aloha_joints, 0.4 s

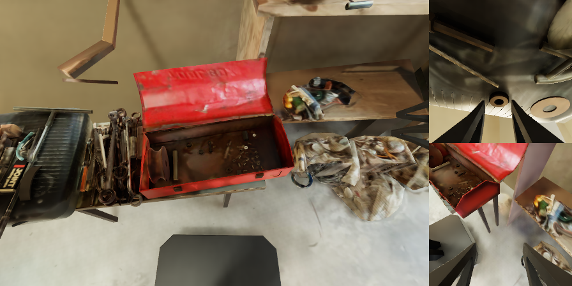R joints 6 61 -11 -94 -69 57 50, 459 -369 1041, 44 63 -64, 83 -56 0, 56. L joints 75 -75 -108 42 1 -64 7, 366 742 942, -9 19 -98, -88 -47 0, 32. Torso joints 20. Base. Camera 217 24 1367, 50 0 -87, 1 -100 0
[1.304, -1.312, -1.878, 0.740, 0.021, -1.116, 0.127, 0.32, 0.100, 1.059, -0.185, -1.640, -1.205, 0.994, 0.865, 0.56, 0.020, 0.000, 0.000, 0.000]

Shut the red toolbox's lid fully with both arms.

[1.303, -1.312, -1.878, 0.735, 0.021, -1.115, 0.127, 0.33, 0.100, 1.059, -0.185, -1.640, -1.205, 0.994, 0.865, 0.56, 0.020, 0.000, 0.000, 0.000]
